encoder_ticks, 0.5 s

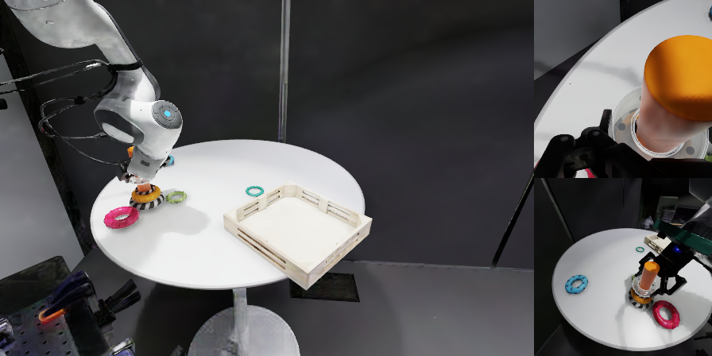R joints 14 25 15 -128 81 146 45, 456 361 97, -2 70 -71, 100 1 -2, 84. Camera 179 -482 529, 62 62 -48, 72 -70 1
2212,2332,2217,591,2974,3704,2565,84

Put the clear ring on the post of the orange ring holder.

2210,2381,2219,613,3003,3717,2498,88
